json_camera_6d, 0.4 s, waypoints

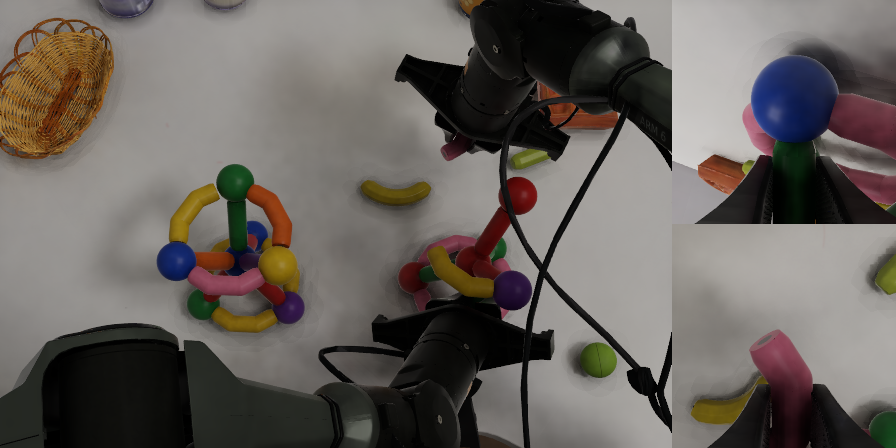R 129 -89 787, -4 25 97, 89 45 -8, 16. L 140 79 779, 40 -33 85, -91 -4 42, 17. Camera 805, -1 -36 -93
{"right": {"position": [0.129, -0.089, 0.787], "rotation": [0.458, -0.856, 0.240, 0.888, 0.452, -0.084], "gripper": 0.016}, "left": {"position": [0.140, 0.079, 0.779], "rotation": [0.105, 0.942, 0.319, -0.909, -0.039, 0.415], "gripper": 0.017}}

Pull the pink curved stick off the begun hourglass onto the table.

{"right": {"position": [0.129, -0.079, 0.837], "rotation": [0.491, -0.840, 0.233, 0.871, 0.478, -0.113], "gripper": 0.000}, "left": {"position": [0.140, 0.079, 0.779], "rotation": [0.115, 0.939, 0.325, -0.911, -0.031, 0.412], "gripper": 0.004}}
